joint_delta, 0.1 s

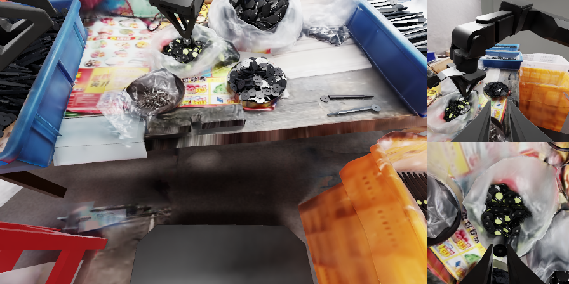R joints -108 3 109 -83 -99 -5 70, 586 80 86, 24 3 -97, 93 -30 22, 16. L joints 76 -86 -80 118 84 -40 5, 427 207 190, 30 -95 1, -95 -30 -1, 21. Torso joints 200. Base. Camera 216 26 292, 50 1 -87, 1 -100 0

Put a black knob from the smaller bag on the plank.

R492527500451491480501496 L500500500500500500500501 B500500500
